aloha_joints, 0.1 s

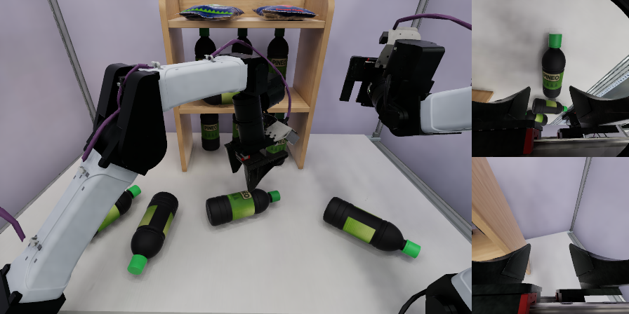R joints 5 81 49 34 20 0, 455 -322 286, 97 -25 5, -25 -97 -2, 87. L joints -43 138 136 -82 9 22, 325 -15 107, -3 -18 -98, -91 -40 10, 87. Camera -137 7 459, 84 0 -54, 0 -100 1
[-0.757, 2.411, 2.376, -1.437, 0.151, 0.390, 1.00, 0.091, 1.417, 0.858, 0.601, 0.341, 0.003, 0.99]

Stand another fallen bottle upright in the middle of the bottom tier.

[-0.762, 2.469, 2.468, -1.525, 0.176, 0.419, 1.00, 0.091, 1.417, 0.858, 0.601, 0.341, 0.003, 1.00]
